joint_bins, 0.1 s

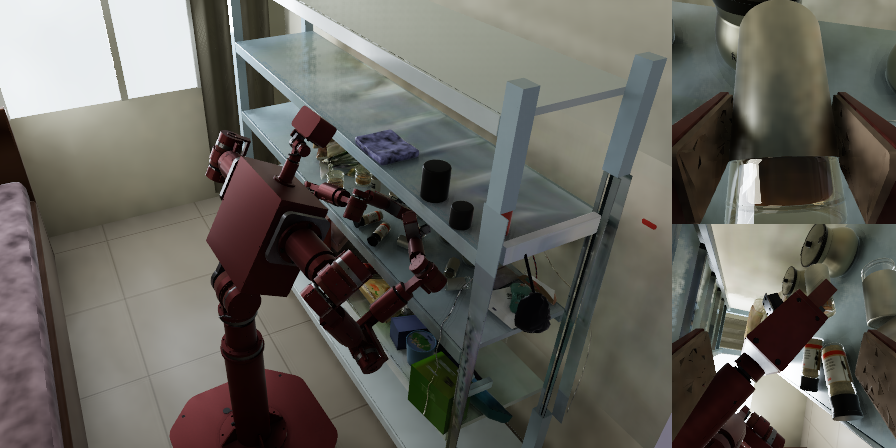R joints 149 -97 -78 -105 57 86 29, 585 -99 158, 53 83 -17, 14 -28 -95, 64. L joints -2 108 -15 -74 -4 101 -82, 691 62 72, 80 12 -59, 16 -99 1, 40. Base. Camera -416 -1363 1245, 41 72 -56, 87 -49 0

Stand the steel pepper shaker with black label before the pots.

128 128 128 128 128 128 128 220 129 118 130 105 127 121 141 93 128 128 128
